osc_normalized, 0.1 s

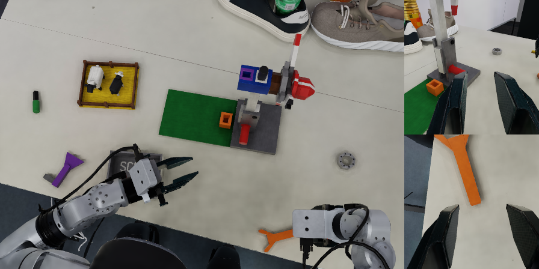R 211 -254 70, -1 32 -95, 97 24 7, 45. L 244 11 148, 62 -79 -6, -79 -62 0, 26. Camera 79 -60 947, 28 8 -96, 27 -96 0

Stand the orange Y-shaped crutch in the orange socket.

[-0.002, 0.016, 0.011, -0.019, -0.001, 0.052, -0.09, -0.035, -0.022, 0.000, -0.048, -0.014, 0.012, 0.38]
